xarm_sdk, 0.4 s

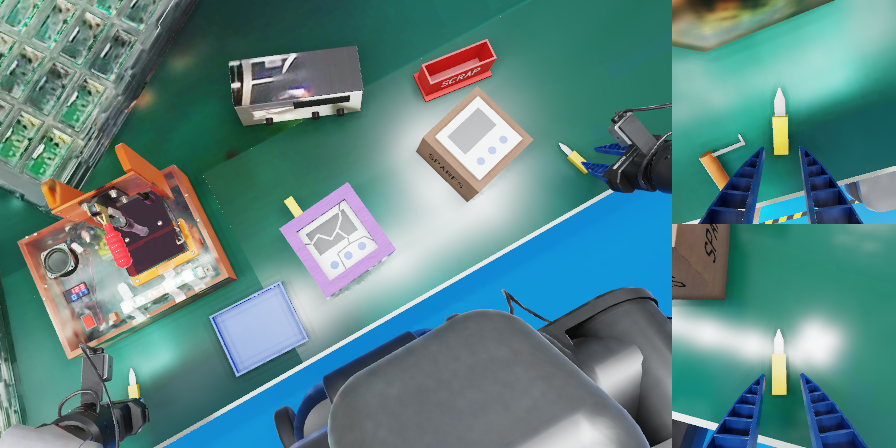R 194 -577 48, 49 13 -86, 28 -96 1, 35. L 217 409 47, 9 -3 -100, -31 -95 0, 34. Camera 179 2 1071, 14 -8 -99, -49 -87 0
right.set_servo_cartesian([193.6, -577.2, 48.2, 179.5, -30.4, 16.3])
right.set_gripper_position(290)
left.set_servo_cartesian([217.0, 409.4, 46.9, 179.7, -5.7, -18.0])
left.set_gripper_position(281)

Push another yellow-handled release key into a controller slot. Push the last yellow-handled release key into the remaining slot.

right.set_servo_cartesian([192.1, -571.3, 20.2, 179.6, -29.8, 15.2])
right.set_gripper_position(253)
left.set_servo_cartesian([219.8, 412.5, 19.9, 180.4, -6.0, -19.7])
left.set_gripper_position(286)
